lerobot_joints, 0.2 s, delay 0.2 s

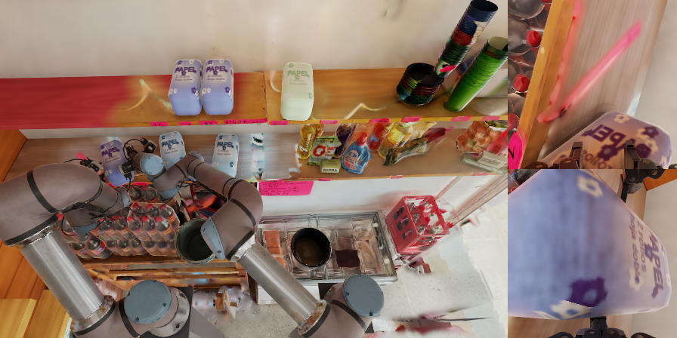R joints 137 -13 33 -165 -89 104, 629 553 64, 55 60 -58, 56 26 79, 0. L joints 121 -49 117 -208 -115 94, 573 671 68, 82 -1 -57, 55 26 79, 41. Camera -160 0 1096, 57 0 -82, -2 -100 -1
{"right_j1.pos": 136.6, "right_j2.pos": -13.0, "right_j3.pos": 33.5, "right_j4.pos": -165.0, "right_j5.pos": -88.6, "right_j6.pos": 103.7, "right_grip.pos": 0, "left_j1.pos": 121.1, "left_j2.pos": -49.3, "left_j3.pos": 116.6, "left_j4.pos": -208.2, "left_j5.pos": -114.7, "left_j6.pos": 94.1, "left_grip.pos": 46}

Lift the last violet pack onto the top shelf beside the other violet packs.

{"right_j1.pos": 137.1, "right_j2.pos": -15.4, "right_j3.pos": 37.1, "right_j4.pos": -166.8, "right_j5.pos": -89.2, "right_j6.pos": 103.5, "right_grip.pos": 0, "left_j1.pos": 120.7, "left_j2.pos": -51.1, "left_j3.pos": 118.4, "left_j4.pos": -208.8, "left_j5.pos": -114.7, "left_j6.pos": 94.1, "left_grip.pos": 46}
